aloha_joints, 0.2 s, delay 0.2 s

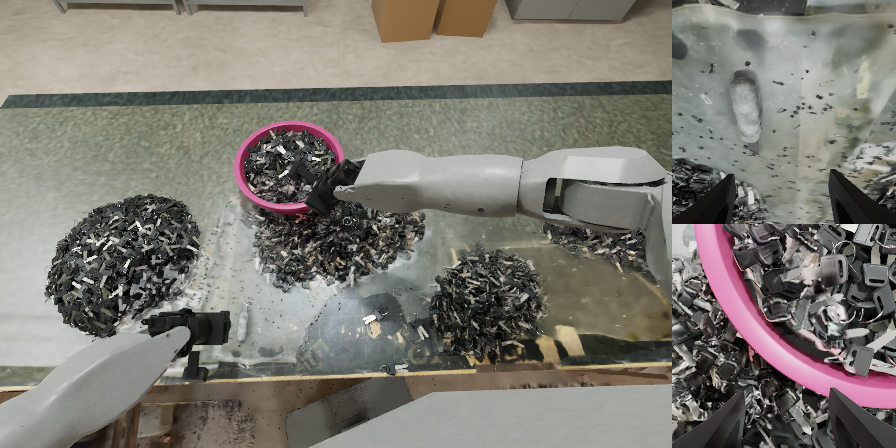R joints -51 -37 85 81 -65 -39 -12, 633 -84 139, 42 24 -88, 66 -75 11, 50. L joints 43 61 -91 -104 -87 -32 31, 412 242 98, 21 -13 -97, 35 93 -5, 57. Torso joints -54. Base. Head -20 63. Camera 179 33 897, 43 -16 -89, -35 -94 0
[0.743, 1.072, -1.589, -1.822, -1.515, -0.554, 0.543, 0.63, -0.889, -0.644, 1.487, 1.417, -1.140, -0.684, -0.211, 0.56, -0.054, 0.000, 0.000, 0.000, -0.355, 1.103]

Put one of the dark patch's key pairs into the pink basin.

[0.732, 1.071, -1.559, -1.823, -1.523, -0.563, 0.543, 0.64, -0.912, -0.732, 1.592, 1.546, -1.013, -0.667, -0.110, 0.57, -0.054, 0.000, 0.000, 0.000, -0.354, 1.104]
